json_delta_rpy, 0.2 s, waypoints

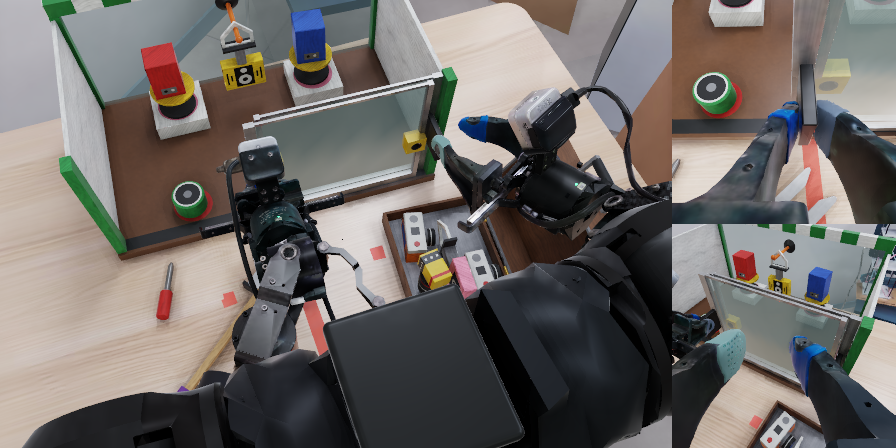R 267 -174 280, 89 40 -21, 41 -91 0, 32. L 369 14 134, 86 -4 -50, -5 -100 -1, 8. Camera -51 66 787, 45 -16 -88, -34 -94 0

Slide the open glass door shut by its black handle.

{"right": {"position": {"x": 2.5, "y": -2.5, "z": -4.4}, "rotation": {"roll": -0.2, "pitch": 1.8, "yaw": -2.2}, "grip": 0.27}, "left": {"position": {"x": 0.8, "y": 11.6, "z": 0.0}, "rotation": {"roll": -0.1, "pitch": 0.0, "yaw": -0.5}, "grip": 0.00}}
